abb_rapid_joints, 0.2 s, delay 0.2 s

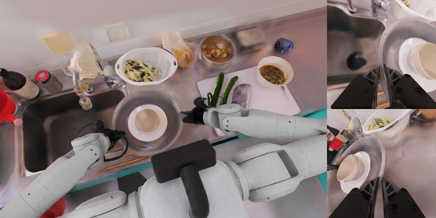R joints -94 -5 58 -139 104 13 -24, 323 -118 301, 51 51 -69, 24 -86 -46, 7. L joints 82 -4 -54 -139 -119 22 45, 327 187 296, 44 -24 -86, -8 -97 23, 11. Camera 30 52 1140, 37 -11 -92, -29 -96 0
T_ROB_R: MoveAbsJ [-94.4,-5.3,57.8,-138.6,103.7,12.9,-23.5], vmax, fine, tool0;
T_ROB_R: g_MoveTo 6.6;
T_ROB_L: MoveAbsJ [81.7,-4.4,-54.4,-139.0,-119.0,22.1,45.1], vmax, fine, tool0;
T_ROB_L: g_MoveTo 11.5;

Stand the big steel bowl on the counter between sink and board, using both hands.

T_ROB_R: MoveAbsJ [-97.8,24.1,47.9,-139.2,110.7,-10.0,-1.9], vmax, fine, tool0;
T_ROB_R: g_MoveTo 0.0;
T_ROB_L: MoveAbsJ [77.2,-30.7,-51.3,-139.9,-116.6,31.6,66.8], vmax, fine, tool0;
T_ROB_L: g_MoveTo 0.0;
